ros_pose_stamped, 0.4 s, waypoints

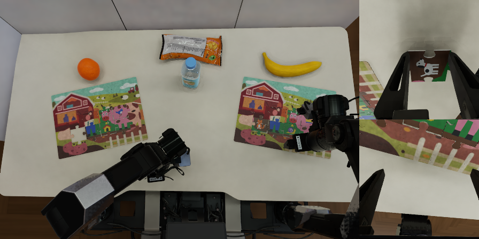R 222 -331 68, 0 1 -100, 11 -99 -1, 97. L 162 112 38, -1 2 -100, -99 -12 1, 44. Camera 147 -2 849, 19 5 -98, 1 -100 -5
right_pose: {position: {x: 0.2224, y: -0.3314, z: 0.0677}, orientation: {x: -0.998, y: -0.057, z: -0.002, w: 0.005}}
right_gripper: {position: 0.0974}
left_pose: {position: {x: 0.1617, y: 0.1116, z: 0.0377}, orientation: {x: -0.749, y: 0.662, z: 0.012, w: 0.004}}
left_gripper: {position: 0.0439}

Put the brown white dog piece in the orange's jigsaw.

right_pose: {position: {x: 0.2221, y: -0.3313, z: 0.0677}, orientation: {x: -0.998, y: -0.057, z: -0.002, w: 0.005}}
right_gripper: {position: 0.0976}
left_pose: {position: {x: 0.2218, y: 0.2680, z: 0.0430}, orientation: {x: -0.778, y: 0.628, z: 0.002, w: 0.002}}
left_gripper: {position: 0.0377}
